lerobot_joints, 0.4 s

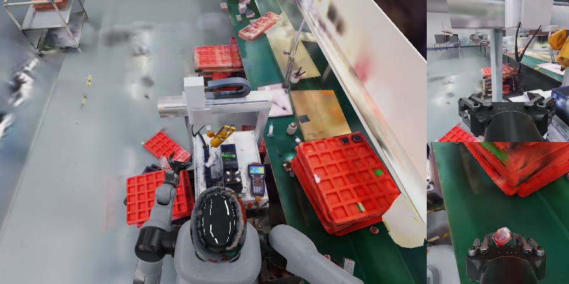R joints -8 -44 -105 114 71 11 -5, 34 -545 59, 49 -10 -87, -21 -98 0, 45. L joints 85 -78 -34 -117 -11 25 5, 541 215 180, 95 -16 -26, -16 -99 0, 102. Camera -153 1 1407, 53 3 -85, 4 -100 -1
{"right_j1.pos": -8.5, "right_j2.pos": -43.6, "right_j3.pos": -105.2, "right_j4.pos": 114.4, "right_j5.pos": 70.8, "right_j6.pos": 11.3, "right_j7.pos": -4.6, "right_grip.pos": 44, "left_j1.pos": 85.2, "left_j2.pos": -77.7, "left_j3.pos": -34.0, "left_j4.pos": -116.5, "left_j5.pos": -11.0, "left_j6.pos": 25.4, "left_j7.pos": 5.2, "left_grip.pos": 100}

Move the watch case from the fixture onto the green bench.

{"right_j1.pos": -4.2, "right_j2.pos": -36.5, "right_j3.pos": -110.1, "right_j4.pos": 108.2, "right_j5.pos": 74.6, "right_j6.pos": 13.6, "right_j7.pos": -2.9, "right_grip.pos": 23, "left_j1.pos": 85.2, "left_j2.pos": -77.7, "left_j3.pos": -34.0, "left_j4.pos": -116.5, "left_j5.pos": -11.0, "left_j6.pos": 25.4, "left_j7.pos": 5.2, "left_grip.pos": 100}
